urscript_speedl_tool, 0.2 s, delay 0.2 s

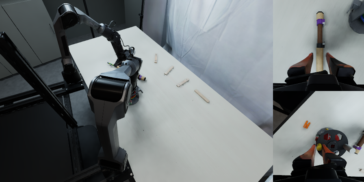R -40 589 435, -14 99 3, 17 0 98, 15. L -66 642 698, 29 94 -16, -52 1 -86, 38. Camera 688, 1 79 61, 100 -1 0

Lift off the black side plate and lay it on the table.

speedl(in_tool([-0.050, 0.015, -0.065, -0.19, -0.03, 0.59]), a=5) # right
rq_move(255) # right
speedl(in_tool([0.000, 0.000, 0.000, 0.00, 0.00, 0.00]), a=5) # left
rq_move(155) # left
